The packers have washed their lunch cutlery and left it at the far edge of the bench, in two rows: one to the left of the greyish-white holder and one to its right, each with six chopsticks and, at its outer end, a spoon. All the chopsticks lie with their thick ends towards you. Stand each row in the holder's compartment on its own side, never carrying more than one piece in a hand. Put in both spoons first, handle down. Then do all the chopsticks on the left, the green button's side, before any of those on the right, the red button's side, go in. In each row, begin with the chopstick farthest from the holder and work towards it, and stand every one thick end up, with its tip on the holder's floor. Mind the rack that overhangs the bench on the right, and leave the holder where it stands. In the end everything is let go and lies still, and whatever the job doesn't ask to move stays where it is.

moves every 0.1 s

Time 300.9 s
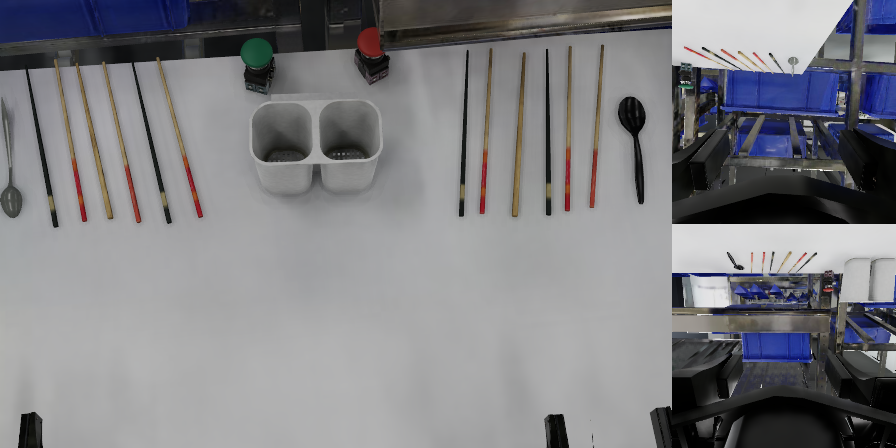C572 R563705274493510599400503492086 L412717273488530595401506485087

R500500501499500500460 L500500501499500500460
R501500502498501500460 L500499501498500500460
R502500505495501499460 L499499504495500500470
R503500508492502499474 L499498506493500499490
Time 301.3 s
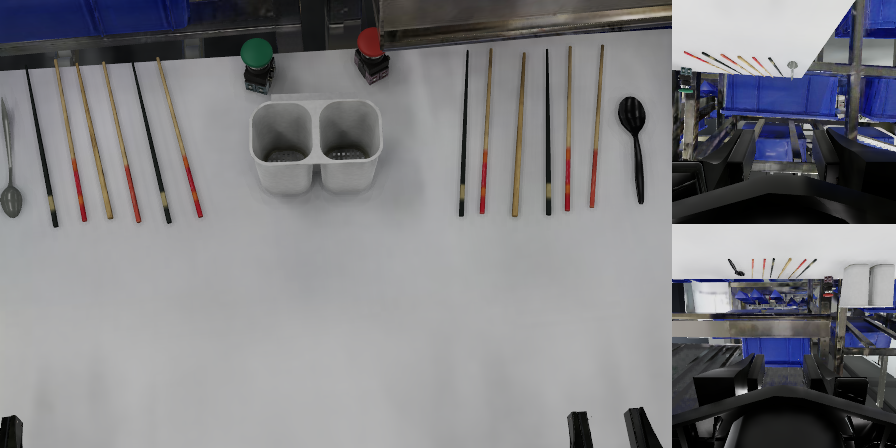C572 R563708275493515599400502493035 L412719273488534593401506485044

R505496514489503499487 L499495511490499499500
R506491518489504498500 L498487516490499498500
R508489525487504498500 L498484524489499498500
R509490530485504497500 L497485530488499498500
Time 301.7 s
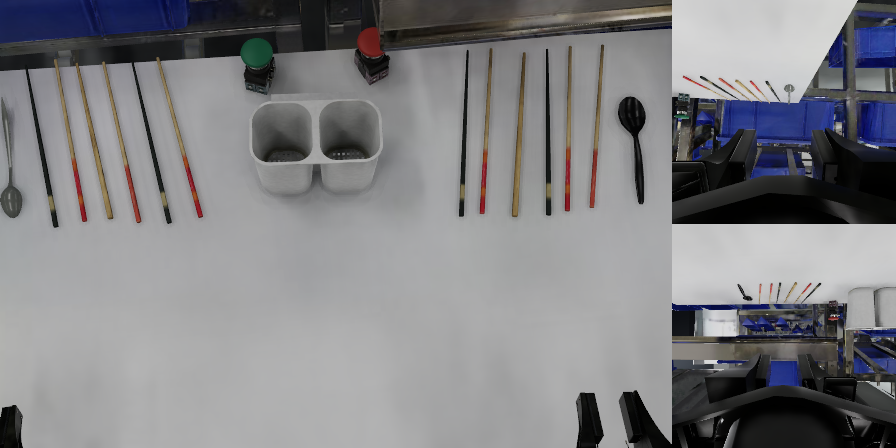C572 R565710279497533594400502496027 L411719276487549586401504483043

R511493536484504497500 L496488536487499498500
R512495540484504497500 L495491540486499498500
R514498544484504497500 L494495545485499498500
R515500547483503498500 L493498548485499498500
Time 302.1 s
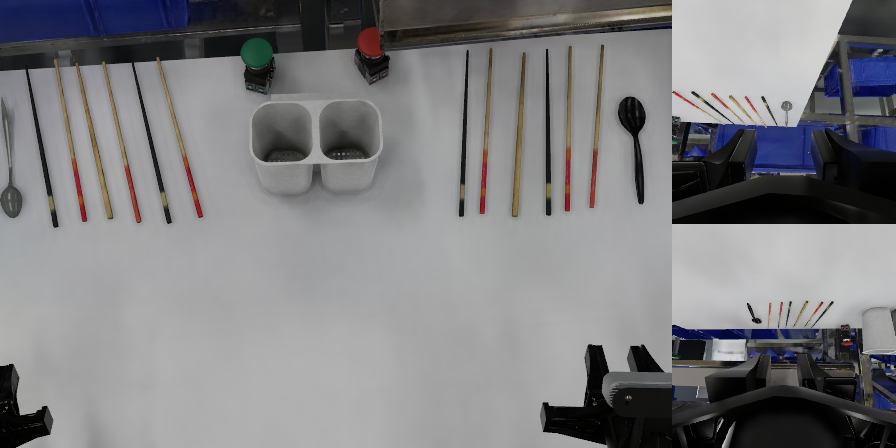C572 R569712291502553585400504501027 L409719287487566574402501482043

R517504551482503498500 L492501553485499498500
R518507552481502498500 L491504555485499498500
R520511554481502499500 L491509558484499497500
R522513555481501499500 L491513559482499497500
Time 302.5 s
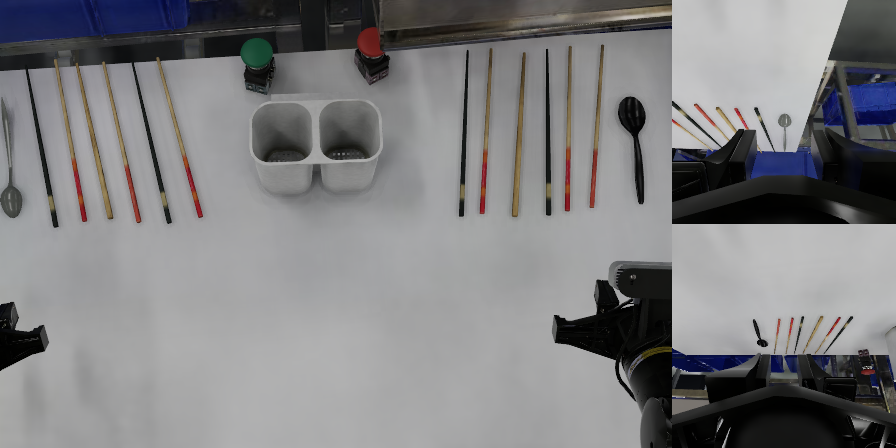C572 R575718308505572569400505503027 L406723304488580559402499482043

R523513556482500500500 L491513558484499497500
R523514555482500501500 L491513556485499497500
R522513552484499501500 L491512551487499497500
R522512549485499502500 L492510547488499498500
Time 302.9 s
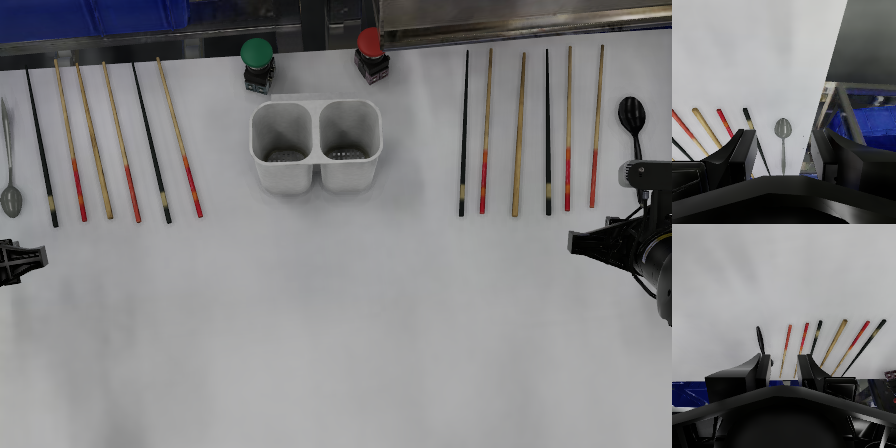C572 R582728327504585553400503502027 L403731323490590543402497482043

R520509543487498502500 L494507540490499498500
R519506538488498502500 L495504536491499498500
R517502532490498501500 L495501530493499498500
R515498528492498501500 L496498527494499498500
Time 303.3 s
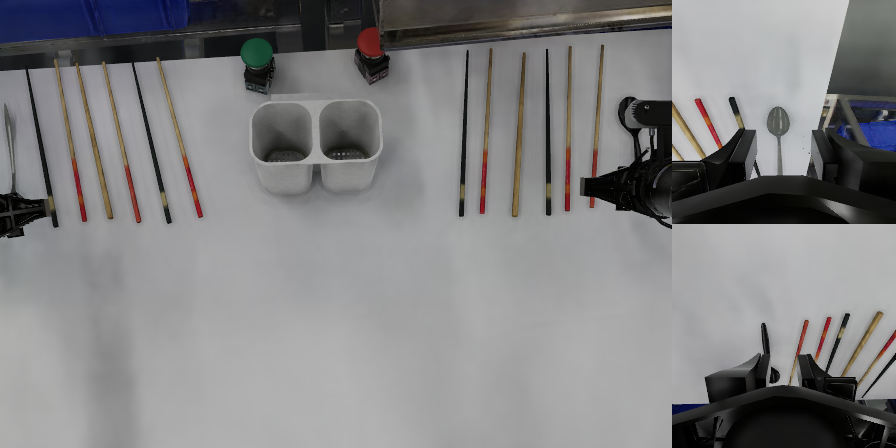C572 R588738341501592540400501501027 L401739335491594532402496483043

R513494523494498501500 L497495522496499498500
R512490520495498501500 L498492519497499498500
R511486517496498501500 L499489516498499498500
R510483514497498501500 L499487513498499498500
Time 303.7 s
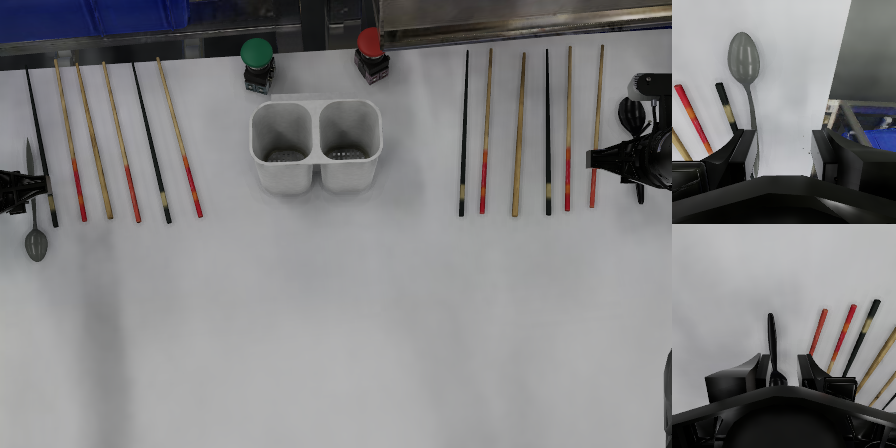C572 R592745350500594533400500500027 L399743342491596527402496483043

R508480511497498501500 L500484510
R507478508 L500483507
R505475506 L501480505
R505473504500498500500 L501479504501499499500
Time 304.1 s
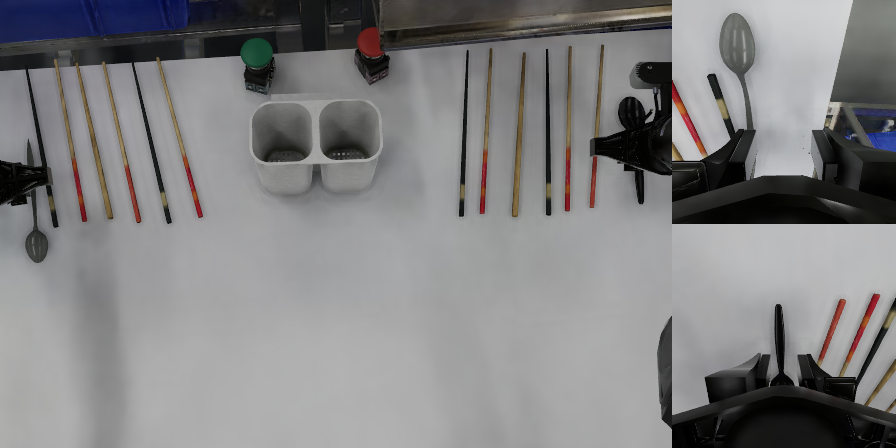C572 R595750354499595530400499499027 L399745345492596525402496483043

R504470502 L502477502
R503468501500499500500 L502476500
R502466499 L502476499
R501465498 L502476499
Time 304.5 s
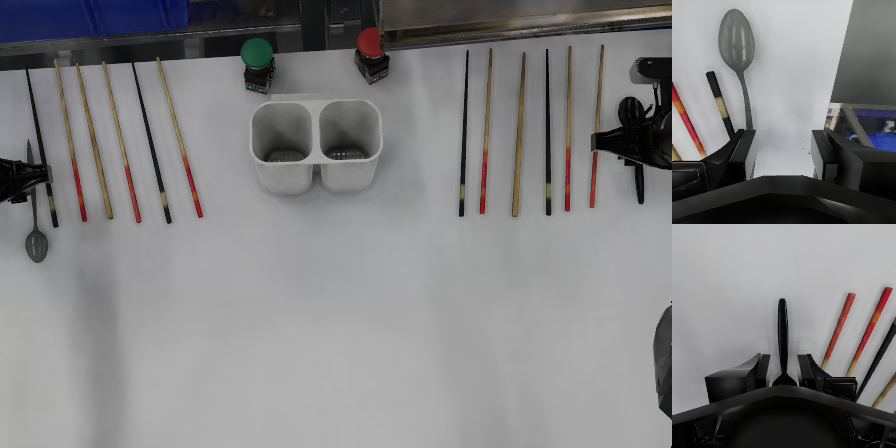C572 R596752356498596528400499499027 L399746345492597524402496483043

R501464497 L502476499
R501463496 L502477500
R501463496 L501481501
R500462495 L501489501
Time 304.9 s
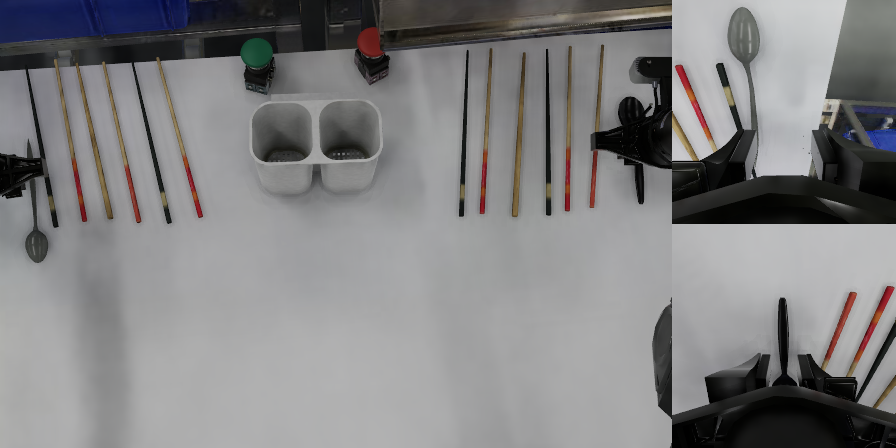C572 R596752356498596528400498499027 L399740345492596525402497483043

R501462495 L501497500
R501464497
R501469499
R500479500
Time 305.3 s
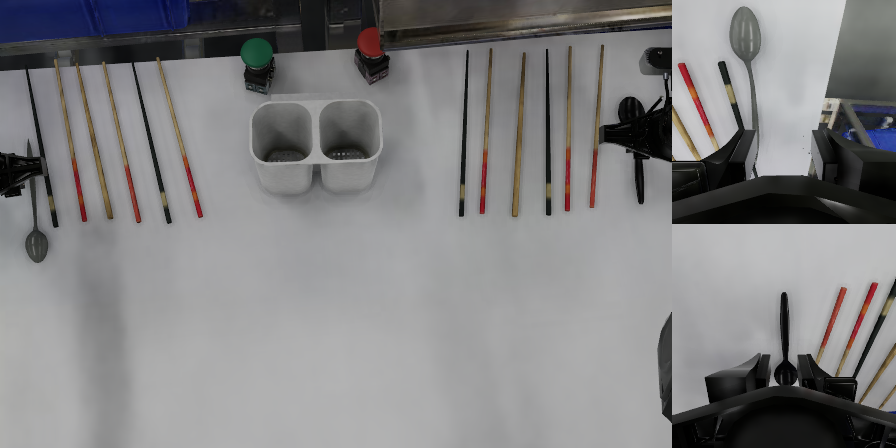C572 R596744355498596529400499499027 L399740345492596526402497482043

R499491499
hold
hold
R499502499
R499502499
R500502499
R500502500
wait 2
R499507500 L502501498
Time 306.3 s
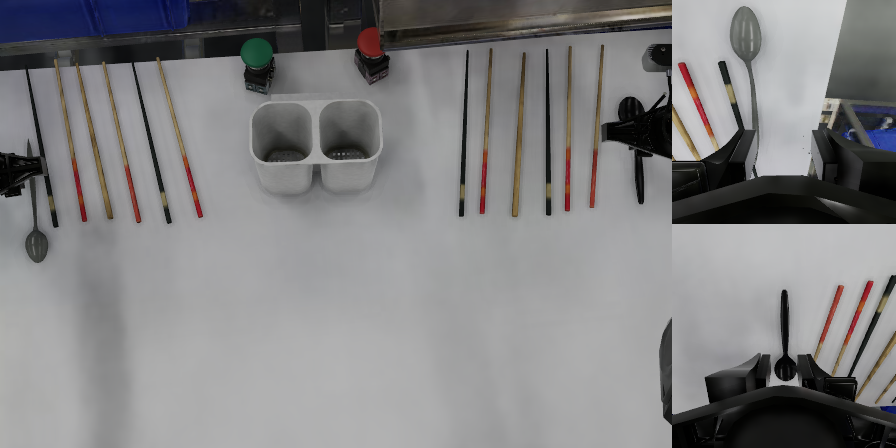C572 R596743355498596529400499498027 L399740345492596526402497482043

R499514501 L504502495
R498521501 L509505487
R498524503 L513507481
R498528503 L517509475500502500500
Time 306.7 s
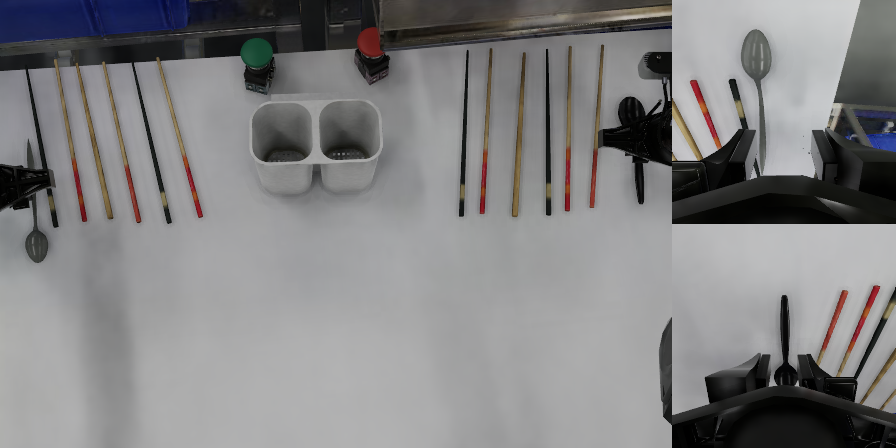C572 R596747355499596530400499499027 L402741341493596525402498482043

R497530503500499501500 L519510472
R497528503 L517511475
R497525503 L514513478
R498519502 L509513485
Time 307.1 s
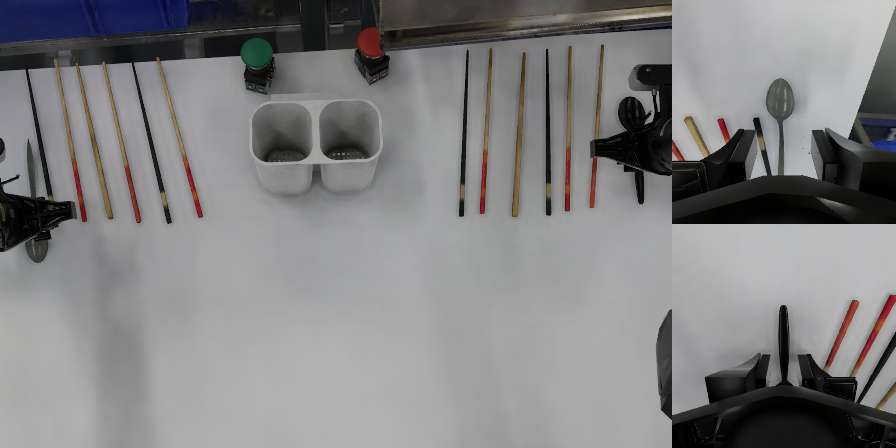C572 R596754355498596529400498498027 L408743333494596526402499482043

R498515502 L505512489
R498511502 L502509494
R498508502 L500506497
R498507501 L499505498
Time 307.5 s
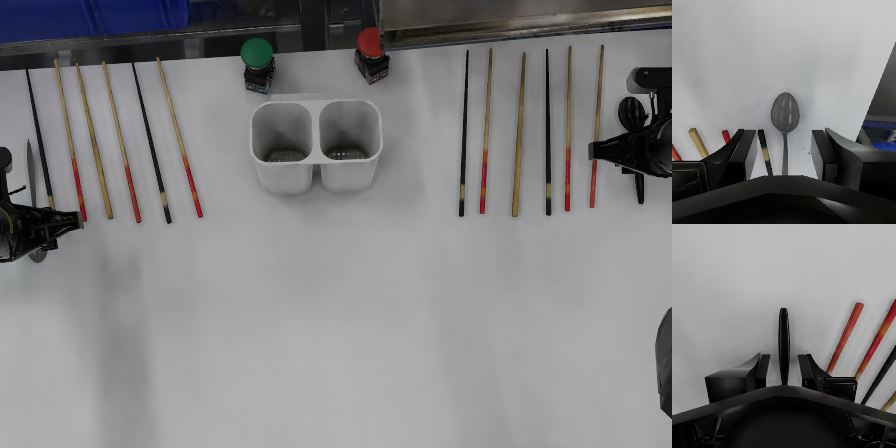C572 R596755355498595530400499498027 L409745331494596527402499482043

R498507501 L499505498
R498507501 L499505498
R498507501 L499505498
R498507501 L499504498
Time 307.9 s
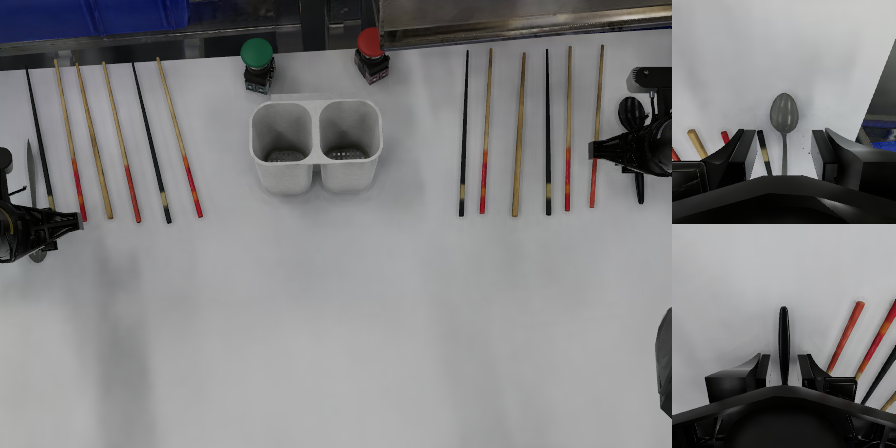C572 R596755355498595530400499498027 L409745331493596527402498483043

R498507500 L499504498
R499506500 L500503499
R499506499 L500502499
R499506499
R499506499
R499506499
R499506499
R499506499
R499506499
R499505499
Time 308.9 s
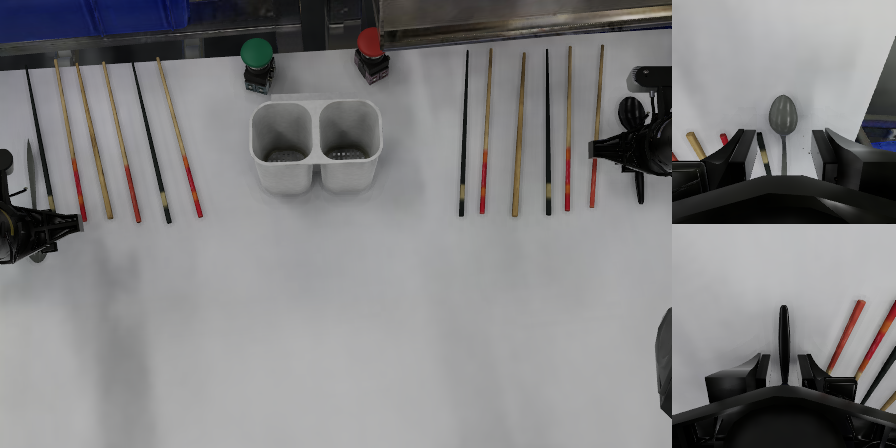C572 R596755356498595531400499498027 L409745331493596526401498483043

R499505499499500500473 L500508500
R499505499499500500473 L500515500500501500500
R499498497499500501487 L500521501
R498490496498500501492 L500522501
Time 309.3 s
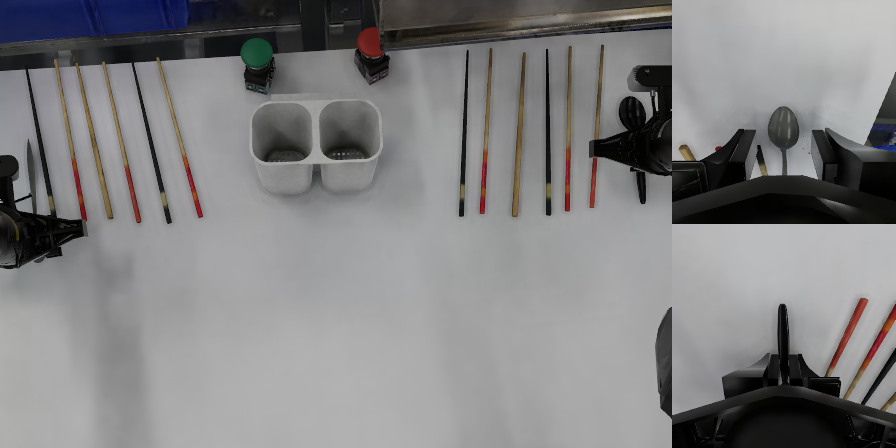C572 R596755356498595531400499498009 L409750330493596526401498483043

R498484489498500501492 L499517501
R498478483498500501492 L499512501
R499478472 L499508501
R500479465 L499508498
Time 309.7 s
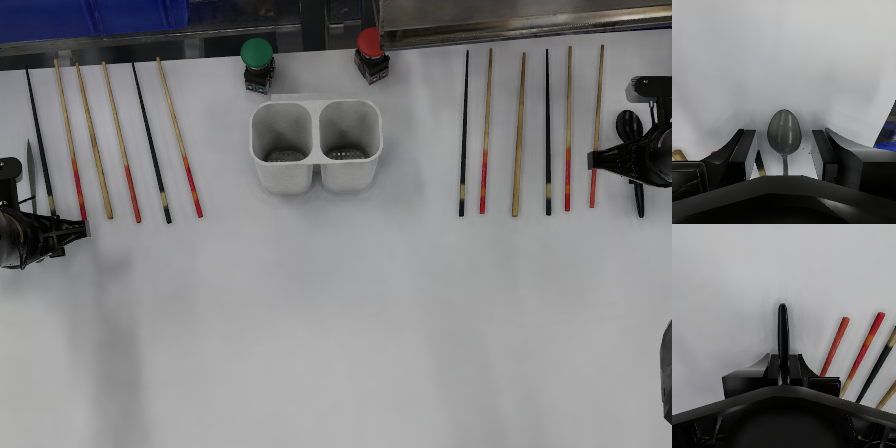C572 R594754349496596527400497498009 L409752332493596528401498484043

R503484464 L499508497
R505489466503501498492 L499508497
R506499475503501498492 L499508496
R505508482503500499492 L499508496
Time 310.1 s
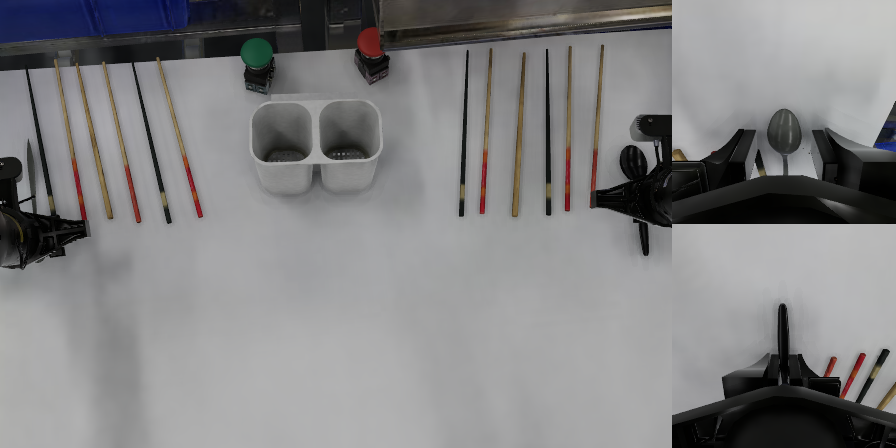C572 R594754338497596527400497498009 L409752332493596528401498484043

R505510492503500499492 L499508496
R504509497 L499508496
R504507497 L499508496
R503506496 L499508496
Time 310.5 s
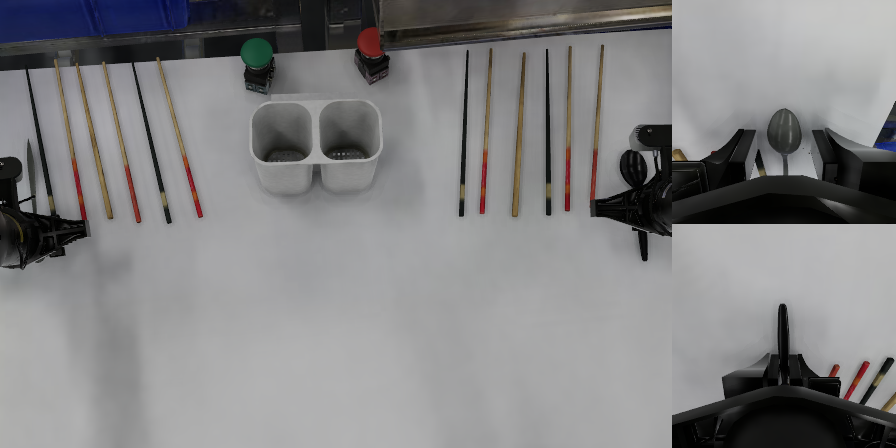C572 R594755338497595530400498497009 L409752332493596528401498484043

R503506496499501500518 L499508496
R503506496499501500518 L499508496
R503506496499501500514 L499508496
R503506495 L499508496
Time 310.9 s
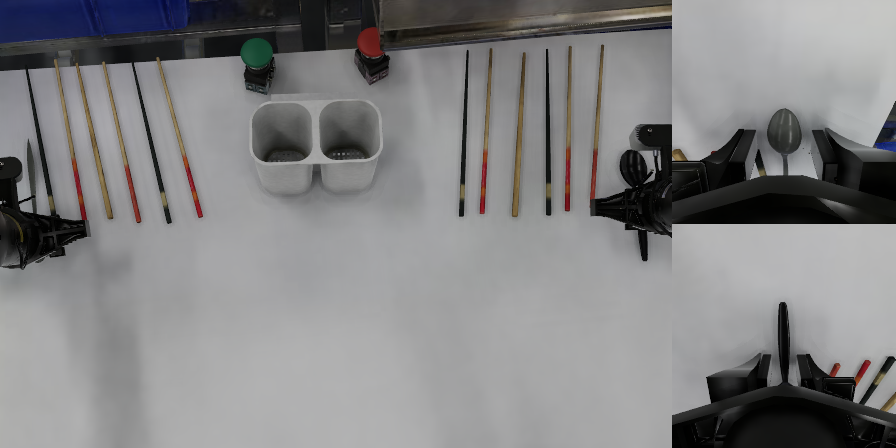C572 R594755338498595531400498498025 L409752332493596528401498484043

R503506495 L499508496
R503506495 L499508496
R503506495 L499508496
R503498495 L499508496
R503490495 L499508496
R502484497498500500525 L499508496
R502479500497500500525 L499508496
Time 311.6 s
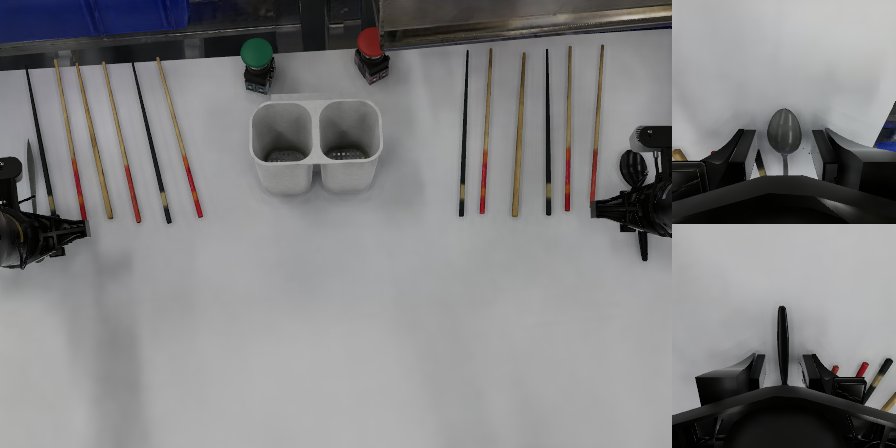C572 R594755337497596529400497497043 L409752332493596528401498484043

R502479514497501500513 L499508496
R503480527497501499500 L499508496
R502485532496501499500 L499508496
R500490531495500499500 L499508496
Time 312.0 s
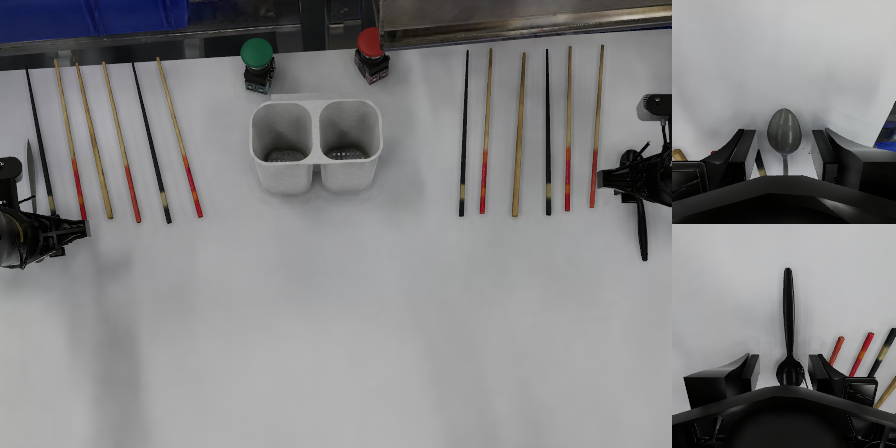C572 R596752345497596526400497499050 L409752332493596528401498484043

R499491525495500499500 L499508496
R499490520496500499500 L499508496
R499489513497500499500 L499508496
R499488509 L499508496
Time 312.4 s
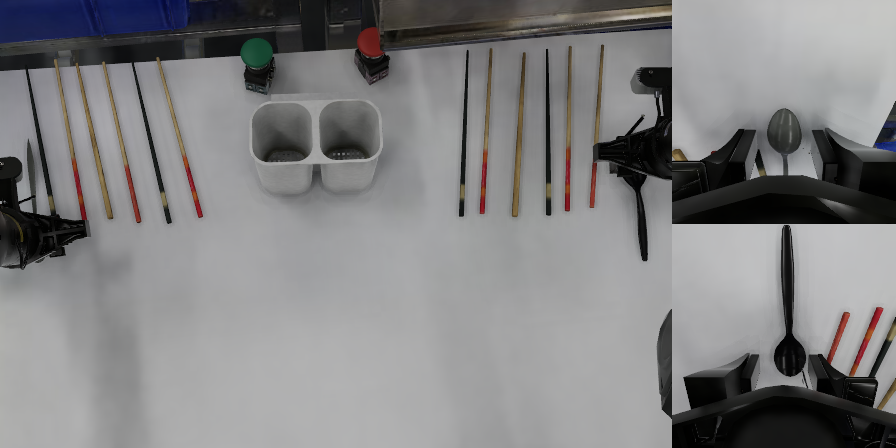C572 R595753351496598522400497499050 L409752332493596528401498484043

R499487505 L499508496
R500487502 L499508496
R500486501 L499508496
R500486501 L499508496
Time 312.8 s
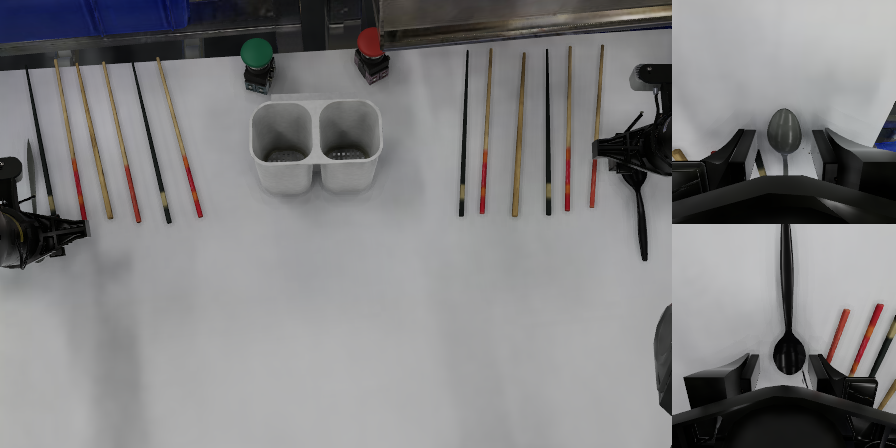C572 R595753352496598521400496499050 L409752332493596528401498484043

R500486501 L499508496
R500486501 L499508496
R500488502 L499508496
R500490502 L499508496
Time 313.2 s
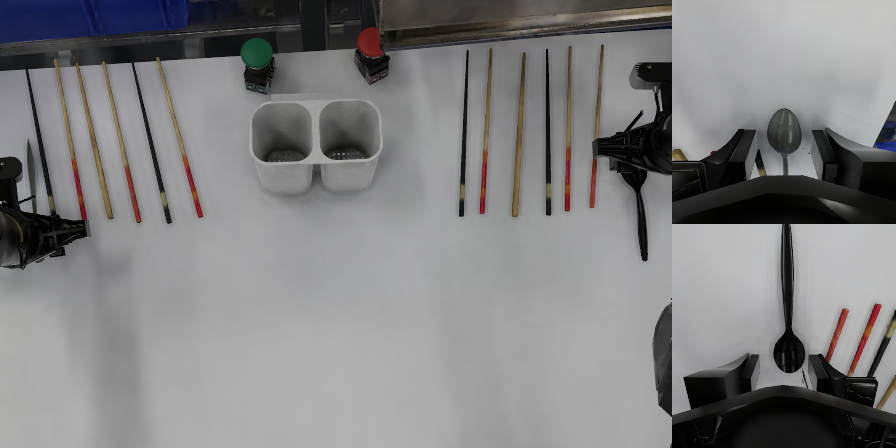C572 R595752352497598520400497498050 L409752332493596528401498484043

R500491501 L499508496
R500494501 L499508496
R500497500 L499508496
L499508496
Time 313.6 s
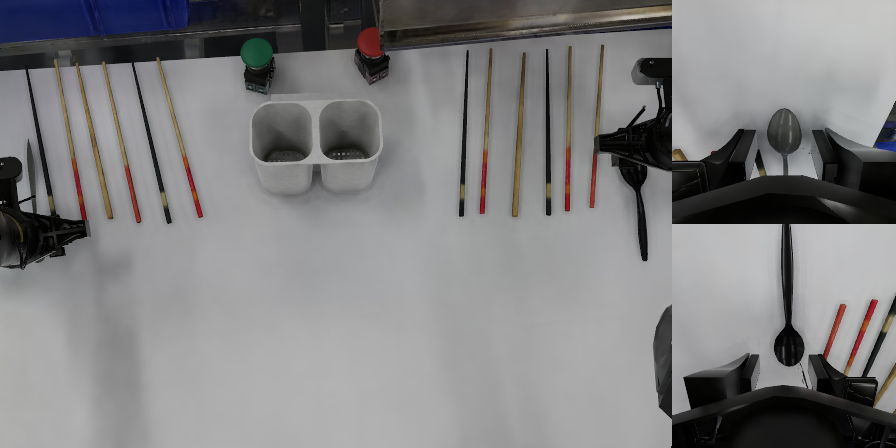C572 R595749352497598521400498498050 L409752332493596528401498484043

L499508496
L499508496
L499508496
L499508496498500500460
L499508496498500500460
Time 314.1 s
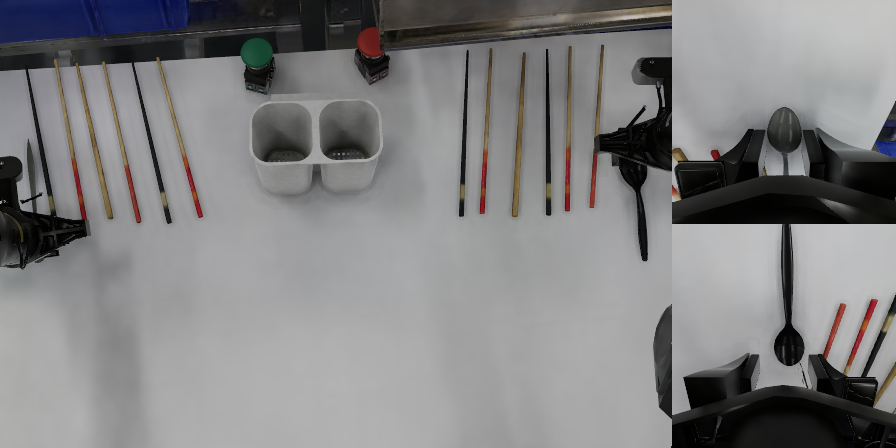C572 R595749352497598521400498498050 L409752332493595529401498484027

L499508495497500500472
L499508495497500500475
L499508495497500500475
L499508495497500500475
L499507495
L499508495
L499502495
L499495494
L501486494498500499490
L502476494
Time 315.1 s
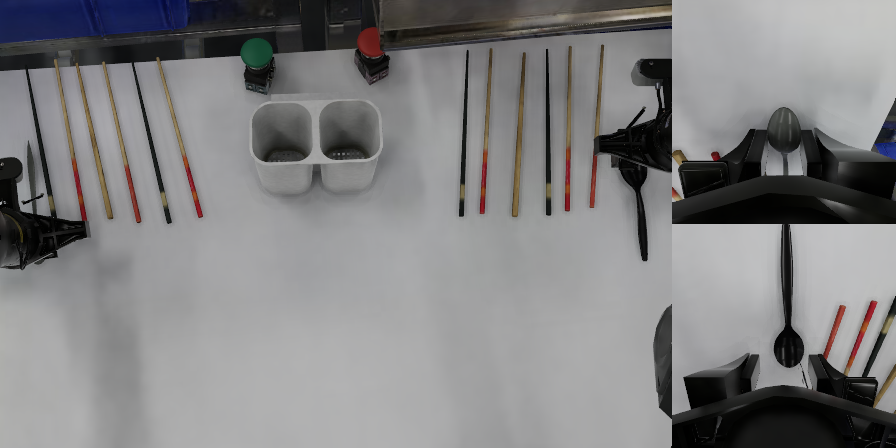C572 R595750352497598521400498498050 L409752331493596527401497484026

L515469500503493493490
L528462509509485486490
L544453518510475476490
L555447520508468468490
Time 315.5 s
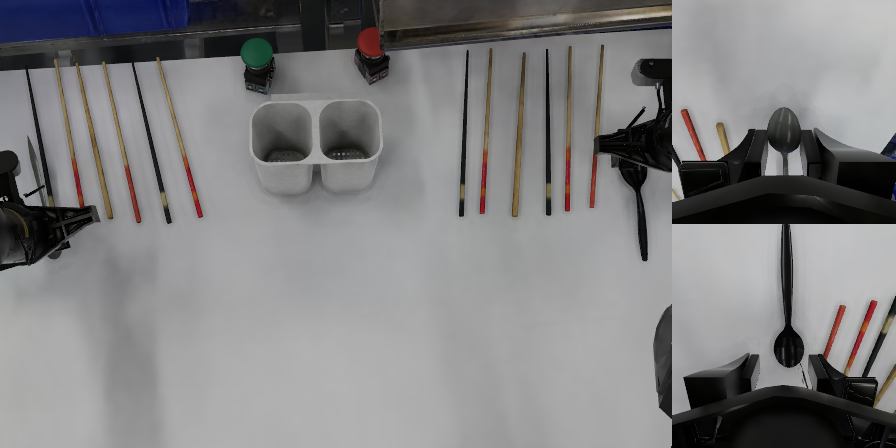C572 R595750352497598521400498498050 L417743332502595530406512468026

L561439520501464462490
L564432519495464458490
L565426516489468456490
L565422513487471456490
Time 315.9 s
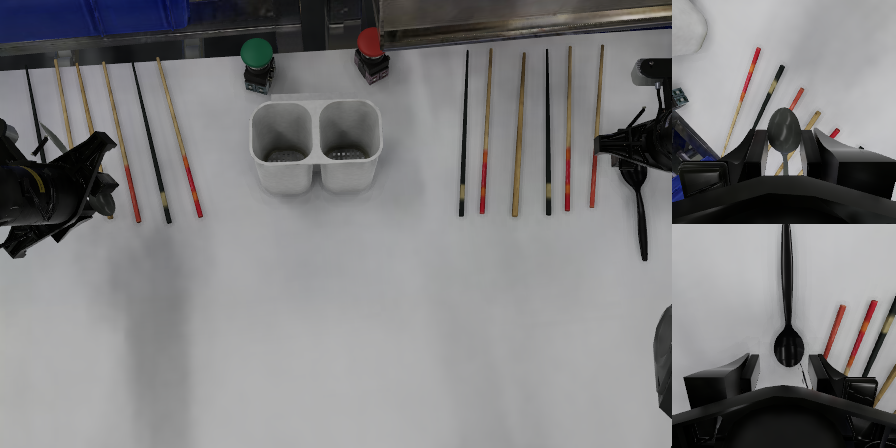C572 R595750352497598521400498498050 L435726338529591530437542434026

L565420511485474456490
L565422510483475455490
L564421511482476454490
L564419512482476452490
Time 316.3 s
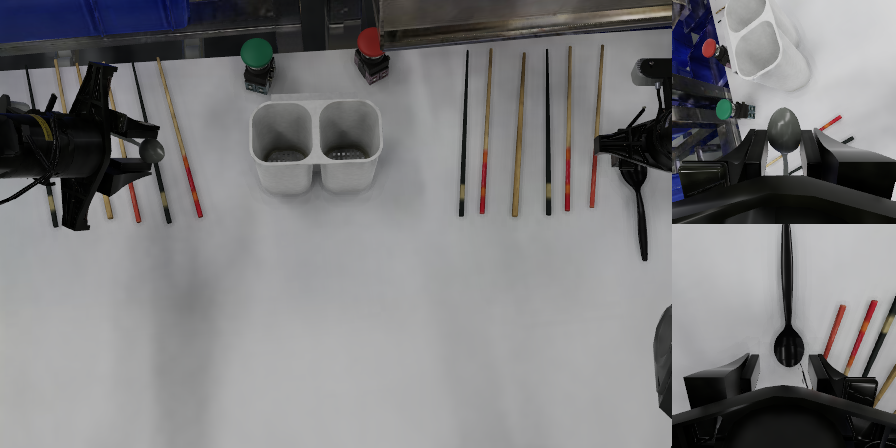C572 R595750352497598521400498498050 L453706343556578529481546413026

L565420514480478451490
L566420515478479449490
L565430515477484451490
L562438513476487453490
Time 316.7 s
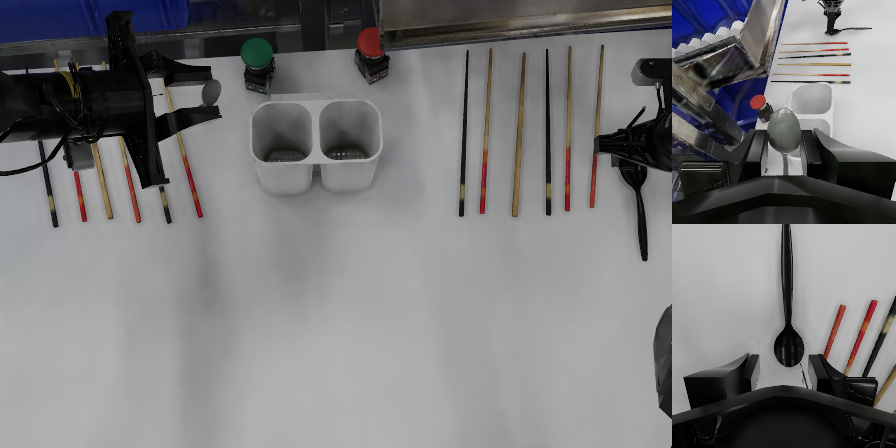C572 R595750352497598521400498498050 L471691349578555530521522405025

L554450512479491460490
L546458511482494465490
L534463506489496472490
L524464502493498478490
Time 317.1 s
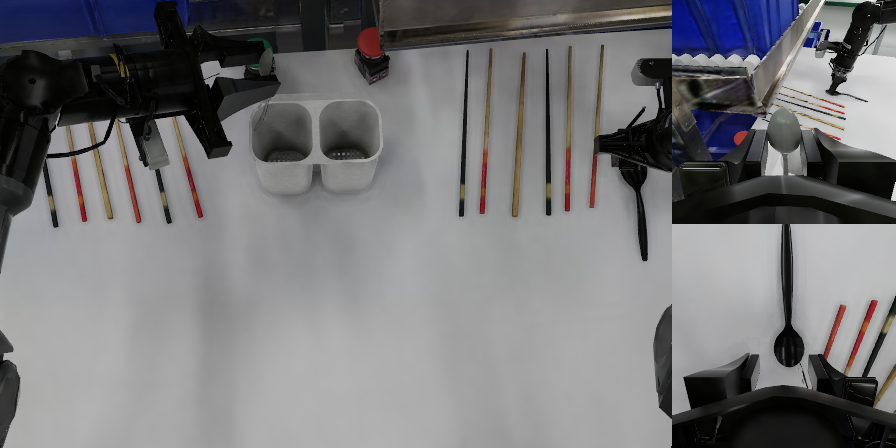C572 R595750352497598521400498498050 L484690354587539529534495406026

L515463499498499484490
L510463496500500487490
L507462494502501489490
L507461493502501489490
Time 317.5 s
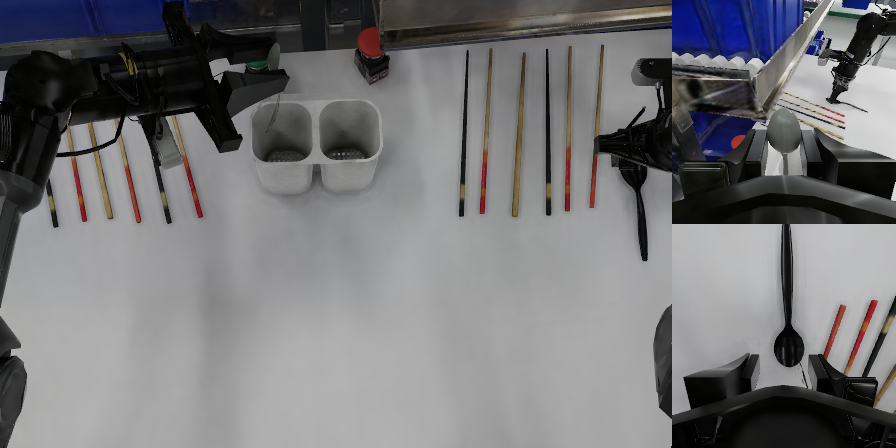C572 R595750352497598521400498498050 L486690356588537530536492407025

L507462492502502489490
L507462492502502489490
L506466492502502491490
L504473493502501493490
